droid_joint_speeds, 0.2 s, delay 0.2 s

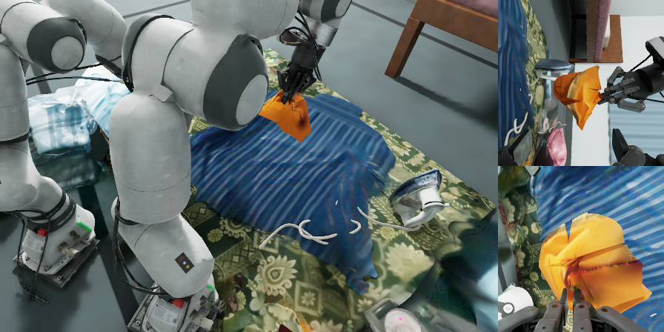R joints -22 13 10 -92 6 84 -60, 519 -308 360, -31 22 -92, 67 -64 -38, 10. L joints -30 26 26 -114 -96 84 46, 551 -110 310, -10 -99 -5, 0 -5 100, 89. Camera -140 -482 881, 57 26 -78, 41 -91 0

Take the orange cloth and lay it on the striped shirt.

[0.00, 0.00, 0.00, 0.00, 0.00, 0.00, 0.00, 1.00, -0.06, -0.01, -0.11, 0.01, -0.09, 0.14, -0.01, 0.00]
